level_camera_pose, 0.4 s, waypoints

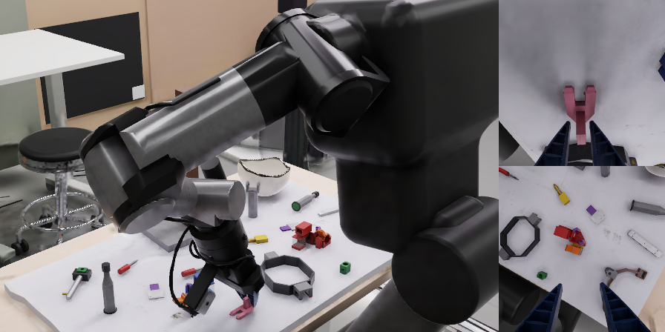R 227 544 1381, -37 92 -9, 31 22 93, 39. L 0 744 1089, 26 93 27, -73 0 69, 19. Camera 768, 0 40 92, 100 0 0
R557636595463592491531522593039 L500686522526593527427500569019

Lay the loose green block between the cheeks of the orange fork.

R557636595463592491531522592038 L499683521526593527427500569019
